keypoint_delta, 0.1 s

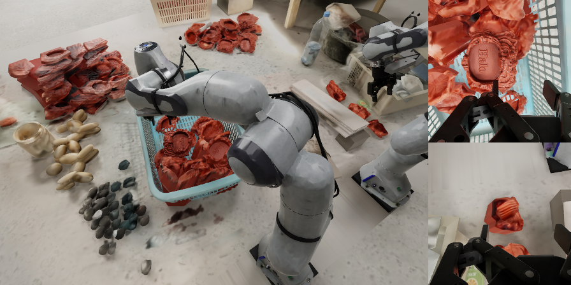R 823 836 837, 31 81 -49, -90 10 -42, 87. L -213 754 617, -3 100 -3, -99 -3 -10, 61. Camera 1035, 0 82 57, 100 0 0

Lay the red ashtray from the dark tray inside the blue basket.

R500500500504500502495500498 L502499501501503504510498504
